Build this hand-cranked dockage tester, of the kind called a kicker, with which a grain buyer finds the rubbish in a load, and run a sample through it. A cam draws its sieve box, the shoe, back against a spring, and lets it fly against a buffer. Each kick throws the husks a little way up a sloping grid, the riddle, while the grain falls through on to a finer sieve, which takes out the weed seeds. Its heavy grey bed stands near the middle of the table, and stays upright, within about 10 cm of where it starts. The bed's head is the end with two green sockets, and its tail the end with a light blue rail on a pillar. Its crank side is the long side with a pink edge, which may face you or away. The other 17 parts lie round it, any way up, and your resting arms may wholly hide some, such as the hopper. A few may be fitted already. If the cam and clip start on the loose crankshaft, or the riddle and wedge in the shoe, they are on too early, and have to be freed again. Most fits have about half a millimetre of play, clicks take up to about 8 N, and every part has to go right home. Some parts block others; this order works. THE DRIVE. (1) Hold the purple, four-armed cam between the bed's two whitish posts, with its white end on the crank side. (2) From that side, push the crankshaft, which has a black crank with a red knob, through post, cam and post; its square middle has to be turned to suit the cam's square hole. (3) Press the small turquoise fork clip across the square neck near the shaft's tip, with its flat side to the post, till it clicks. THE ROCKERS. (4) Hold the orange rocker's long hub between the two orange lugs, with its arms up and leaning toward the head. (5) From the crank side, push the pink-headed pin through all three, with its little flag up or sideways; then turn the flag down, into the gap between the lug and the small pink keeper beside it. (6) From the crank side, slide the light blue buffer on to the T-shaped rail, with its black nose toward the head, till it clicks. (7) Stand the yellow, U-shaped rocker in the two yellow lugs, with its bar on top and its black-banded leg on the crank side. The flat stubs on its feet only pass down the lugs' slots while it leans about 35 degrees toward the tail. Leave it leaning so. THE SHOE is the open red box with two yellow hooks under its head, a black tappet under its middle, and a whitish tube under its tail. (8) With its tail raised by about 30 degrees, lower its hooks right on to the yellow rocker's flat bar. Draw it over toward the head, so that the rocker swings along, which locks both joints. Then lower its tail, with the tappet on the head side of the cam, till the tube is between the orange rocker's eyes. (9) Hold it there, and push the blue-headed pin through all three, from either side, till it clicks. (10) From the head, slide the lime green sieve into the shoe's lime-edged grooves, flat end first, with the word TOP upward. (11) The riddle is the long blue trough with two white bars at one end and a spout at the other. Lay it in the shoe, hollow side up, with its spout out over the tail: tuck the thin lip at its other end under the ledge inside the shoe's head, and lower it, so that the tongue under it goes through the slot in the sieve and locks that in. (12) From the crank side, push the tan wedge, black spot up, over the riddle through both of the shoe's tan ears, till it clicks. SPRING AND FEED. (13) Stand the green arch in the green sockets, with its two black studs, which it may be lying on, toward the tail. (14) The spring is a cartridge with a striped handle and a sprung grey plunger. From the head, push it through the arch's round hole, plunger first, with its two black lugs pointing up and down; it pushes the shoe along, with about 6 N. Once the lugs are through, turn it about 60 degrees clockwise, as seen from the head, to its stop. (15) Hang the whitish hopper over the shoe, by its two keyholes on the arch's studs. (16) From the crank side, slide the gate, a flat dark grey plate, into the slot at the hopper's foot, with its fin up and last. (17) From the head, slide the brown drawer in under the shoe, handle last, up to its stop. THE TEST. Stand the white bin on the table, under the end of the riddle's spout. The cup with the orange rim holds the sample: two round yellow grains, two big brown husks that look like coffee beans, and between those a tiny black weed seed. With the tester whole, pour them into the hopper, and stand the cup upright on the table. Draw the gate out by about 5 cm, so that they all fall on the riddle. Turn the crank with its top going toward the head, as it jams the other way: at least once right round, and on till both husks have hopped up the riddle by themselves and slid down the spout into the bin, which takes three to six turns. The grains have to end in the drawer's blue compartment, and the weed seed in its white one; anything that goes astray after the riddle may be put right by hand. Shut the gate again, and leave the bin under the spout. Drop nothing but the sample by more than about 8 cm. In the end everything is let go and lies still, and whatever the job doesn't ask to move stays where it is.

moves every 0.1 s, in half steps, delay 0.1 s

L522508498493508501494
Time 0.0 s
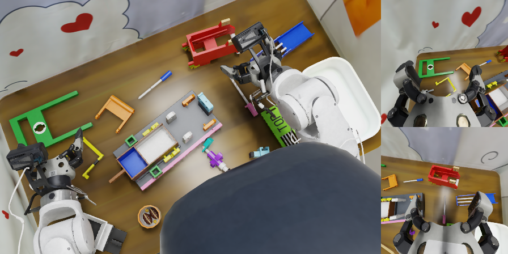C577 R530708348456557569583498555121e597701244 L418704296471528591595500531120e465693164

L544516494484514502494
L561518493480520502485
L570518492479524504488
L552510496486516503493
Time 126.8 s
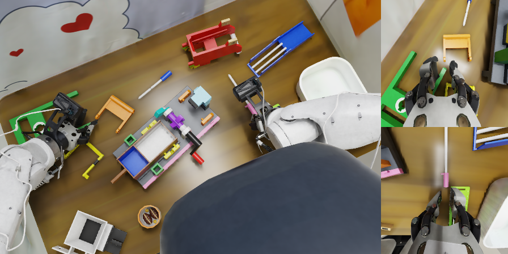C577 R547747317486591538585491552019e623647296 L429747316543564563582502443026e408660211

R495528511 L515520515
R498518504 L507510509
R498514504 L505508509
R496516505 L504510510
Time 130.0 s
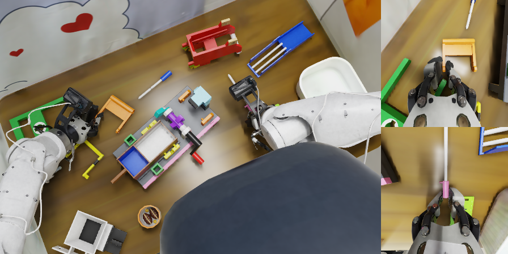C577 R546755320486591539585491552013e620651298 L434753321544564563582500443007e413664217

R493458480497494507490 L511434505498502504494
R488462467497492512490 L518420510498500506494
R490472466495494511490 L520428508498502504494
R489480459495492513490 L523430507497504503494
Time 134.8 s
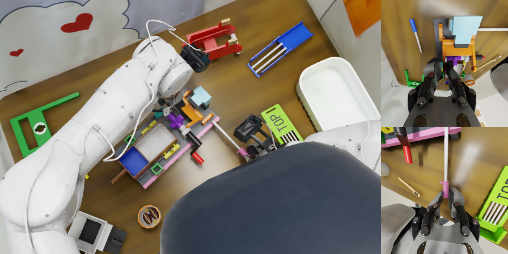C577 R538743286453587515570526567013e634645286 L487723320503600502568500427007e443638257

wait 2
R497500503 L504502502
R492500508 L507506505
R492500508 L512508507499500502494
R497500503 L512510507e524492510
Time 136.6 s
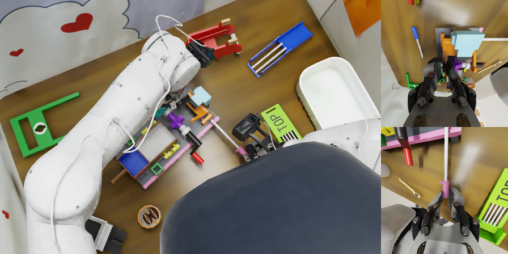C577 R537743287453587515570526567013e633645287 L490726324502600502569500427007e451638260

hold
L503496499498500504494
L505492498496500505494
L508490497492500508494
L507490499491500511494
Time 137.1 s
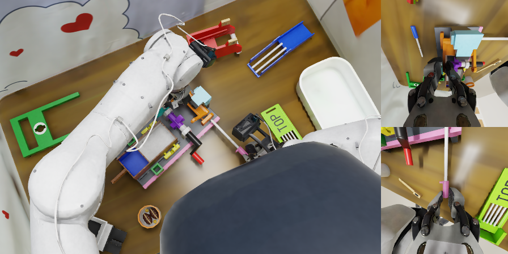C577 R537743287453587515570526567013e633645287 L490726324500600500569500427007e453638260

L506492500495500507494
L504496500
hold
hold
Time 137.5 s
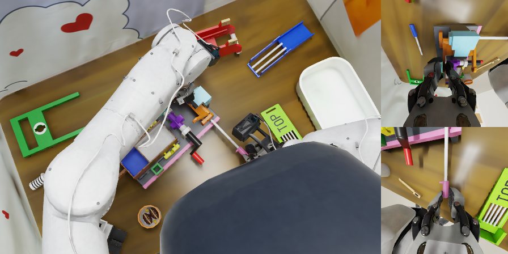C577 R537743287453587515570526567013e633645287 L492725324496600497569500427007e458638261

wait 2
L495500496
R499500502 L492502492
L490502492501500503494
L490502492
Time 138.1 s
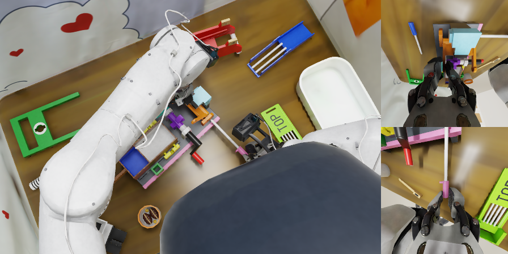C577 R537743287453587515570526567013e633645287 L490725323496600497569501428007e456638261

L495504496
L497506501e509488504
L505508504e517488505
L502506510
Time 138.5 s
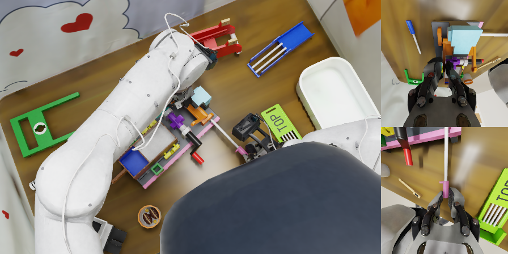C577 R537743287453587515570526567013e633645287 L490726322496600497569501428007e455637261

L505508509
L508508508
L505506504
L503504503
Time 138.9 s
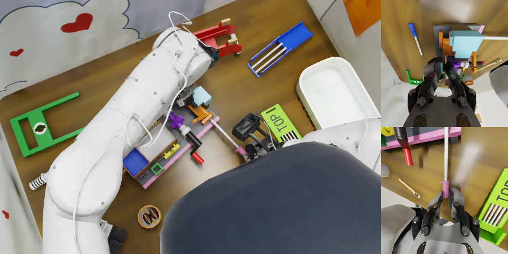C577 R537743287453587515570526567013e633645287 L491727324495600497569501428007e459637261

L502508501
L502514501
L500514500
L500514500
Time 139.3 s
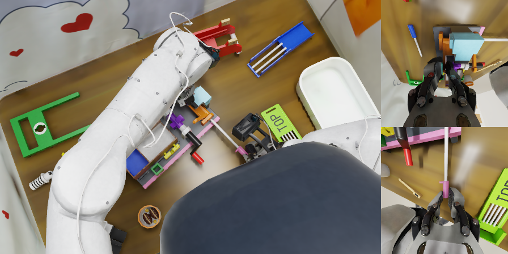C577 R537743287453587515570526567013e633645287 L491728324495600497569501428007e460638261

L500514500
L500514500
L500508500e510496502
Le508494501
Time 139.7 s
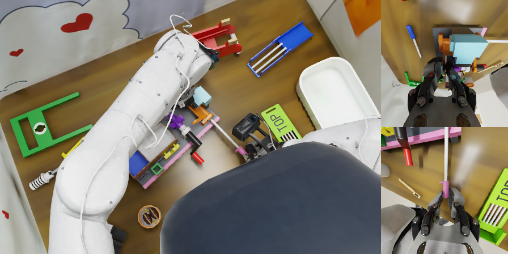C577 R537743287453587515570526567013e633645287 L491730324495600497569501428007e461639261

hold
hold
hold
R497500503
R495500507500498500490
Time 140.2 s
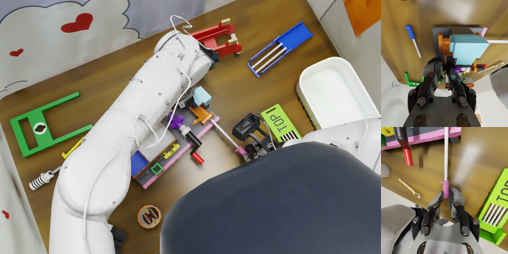C577 R537743287453587515570526567013e633645287 L491731324495600497569501428007e461638262

R494498508
R494498508
R492500510
R491500511
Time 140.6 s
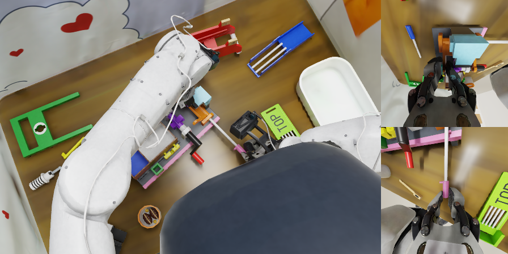C577 R536743289453587515569526567013e632645288 L491731324495600497569501428007e461638262

R494500508
R496500505
R496500505
R492500508
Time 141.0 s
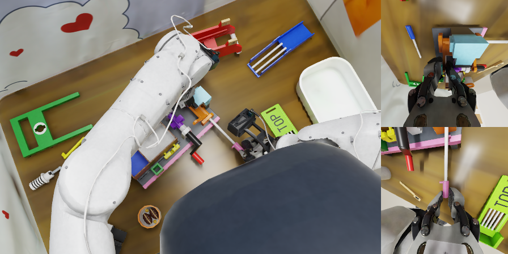C577 R534743290453587515569526568013e631646289 L491731324495600497569501428007e461638262

R491500511
R494498508
R500500500500500500490
hold
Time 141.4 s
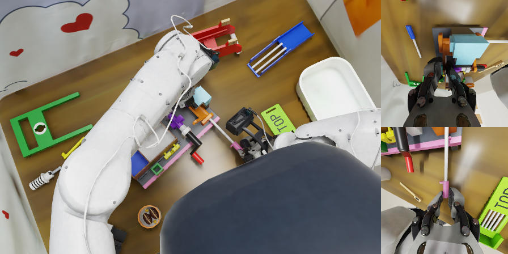C577 R534743291453587514569526567013e630646290 L491731324495600497569502427007e461638262

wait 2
R503498497498500499490
R507496494499498497490
R506496496
hold
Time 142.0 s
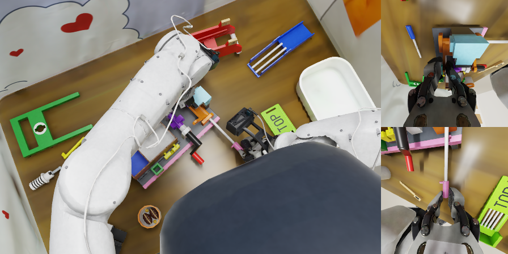C577 R534743290454588513569526568013e631646290 L491731324495600497569502427007e461638262

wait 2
R497500501
R494502504 L499498502500504500494
R492502508
R492500510
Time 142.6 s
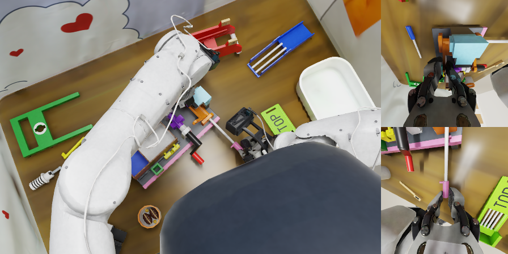C577 R534743290454588513569526568013e630646290 L491731324495600497568501427007e461638262

R492498510
R490498513
R491500511
R491500511
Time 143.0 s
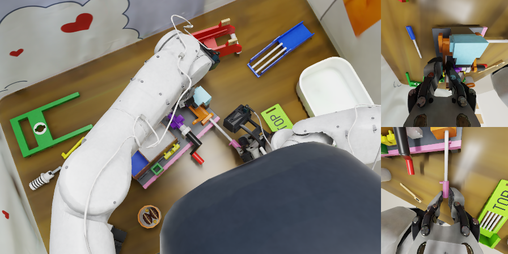C577 R532743292454588513569526568013e629646291 L491731324495600497568501427007e461638262

R489500511
R491500511
R491500511
R488498512
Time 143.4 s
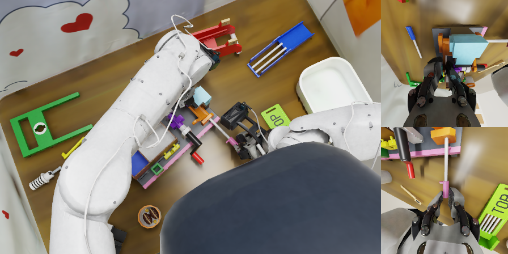C577 R531743294454588513569526568013e628646293 L491730324495600497568501426007e461638262

R491498511
R491500511
R488500512
R490498513
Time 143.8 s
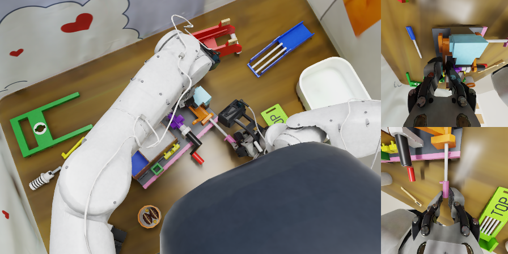C577 R529743295454588512569526568013e627647294 L491730324495600497568501426007e461638262

R491498511
R488498514
R488498514
R488498514
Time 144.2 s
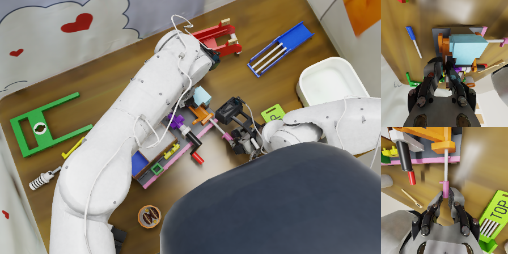C577 R528743297454588512569526568013e625647295 L491730324495600497568501426007e461638262

R488498514
R490498513
R490498513
R488498514
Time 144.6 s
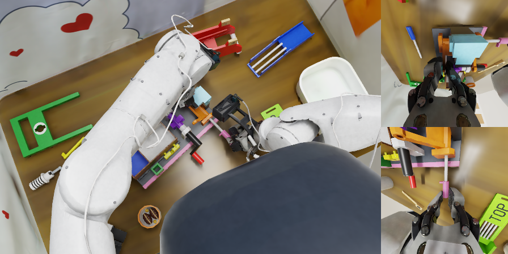C577 R526743299454588512569526568013e624647296 L491730324495600497568501426007e461638262

R488498512
R490498513
R488498514
R490498513
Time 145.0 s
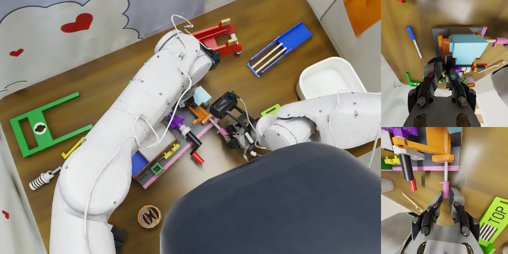C577 R525743300454588512569526568013e622648297 L491730324495600497568501426007e461638262

R490498513
R488498514
R488498512
R494498508e501508498
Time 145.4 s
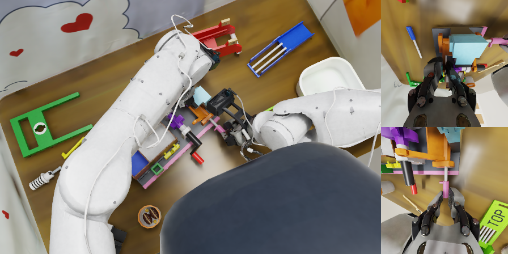C577 R523743302454588512569526568013e621648298 L491730324495600497568501426007e461638262

R496498505e504508495
R496498505
R498498504
R498498504
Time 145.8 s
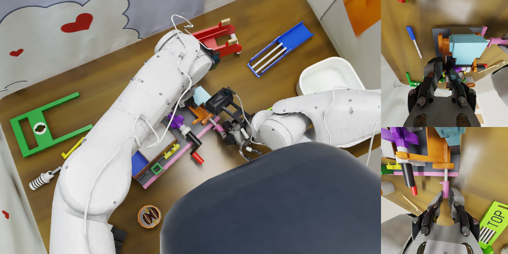C577 R522743303454588512569526568013e621649298 L491730324495600497568502426007e461638262

R498498504
R498498504
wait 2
R495498507
R491498511
R492498510
R492498510
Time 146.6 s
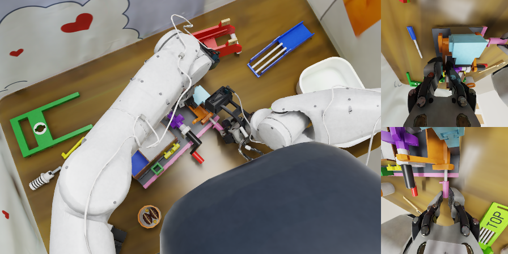C577 R522743304454588512569526568013e620649298 L491730324495600498568502426007e461638262

R489498511
R489498511
R490498509
R489498511
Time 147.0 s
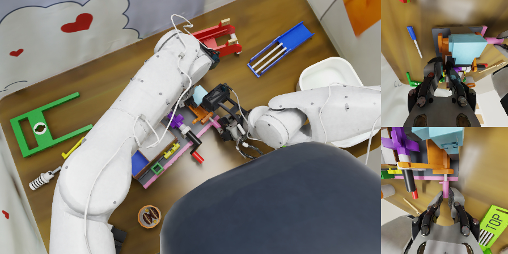C577 R520743306454588513569526568013e619650299 L491730324495600498568502426007e461638262

R488498512
R489498511
R500500500500500500490
hold
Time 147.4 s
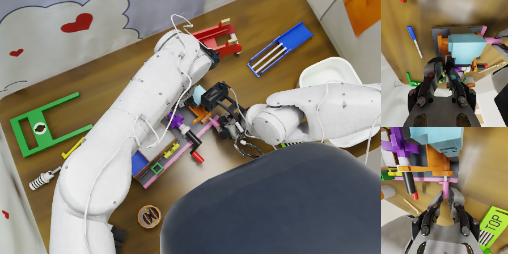C577 R519743306455589512569526567013e618650300 L491730324494600497568502426007e461638262

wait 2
R504500495
R508500492499496502490
R506502492
R504502495
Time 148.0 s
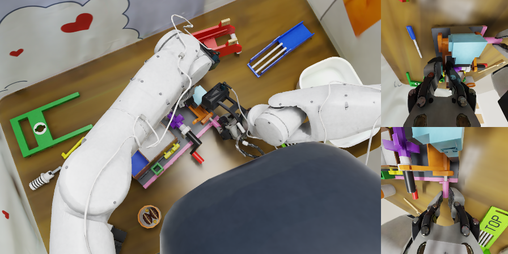C577 R520743306454588512568527568013e619649299 L491730324495600497568502426007e461638262

R504502495
R504502495
R504502495
R504502495
R504502495
R504502495
R503500499501500498490
R499498502503500499490
R496498505
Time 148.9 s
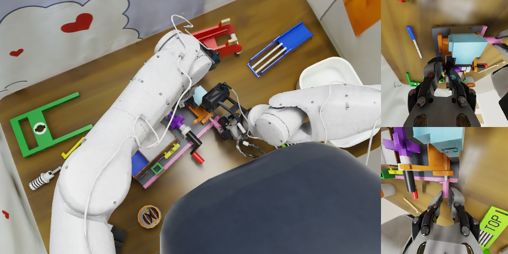C577 R520743306454588512568526569013e619649299 L491730324495600497568501426007e461638262

R492500510
R488500512
R487498516
R492498510
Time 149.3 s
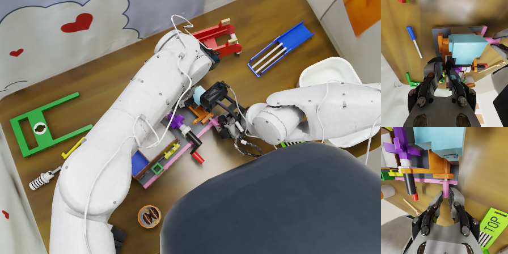C577 R519743307454588512568526569013e618649300 L491730324495600497567502426007e461638262

R494498508
R494500508
R494500508
R495498507
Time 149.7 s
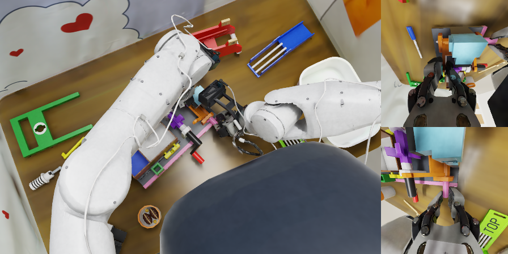C577 R518743308454588512568526569013e617650300 L491730324495600497568502426007e461638262

R500500500
hold
hold
hold
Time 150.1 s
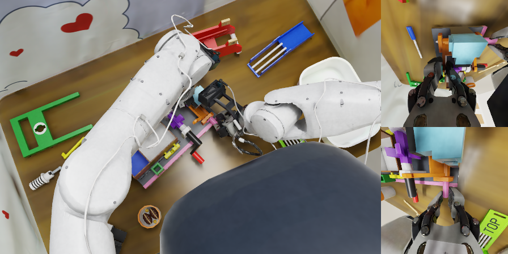C577 R518743308454588512568526569013e617650300 L491730324495600497568502426007e461638262

hold
L500500500500500500514
L500500500500500500510
L500500500500500500506
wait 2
